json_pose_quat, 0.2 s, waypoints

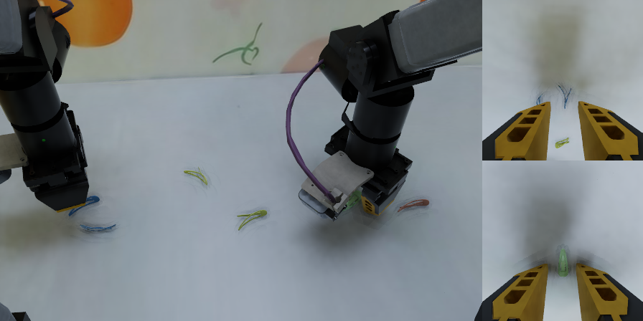R 259 -150 12, -1 -1 -100, 77 64 -1, 35. L 274 230 43, -2 0 -100, 96 27 -2, 33. Camera -113 36 530, 65 -5 -76, -7 -100 0
{"right": {"position": [0.259, -0.150, 0.012], "rotation": [0.005, -0.424, -0.906, 0.005], "gripper": 0.035}, "left": {"position": [0.274, 0.230, 0.043], "rotation": [0.009, -0.603, -0.798, 0.004], "gripper": 0.033}}

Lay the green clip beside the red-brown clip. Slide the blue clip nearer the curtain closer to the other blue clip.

{"right": {"gripper": 0.036}, "left": {"position": [0.272, 0.229, 0.026], "rotation": [0.006, -0.606, -0.795, 0.003], "gripper": 0.034}}
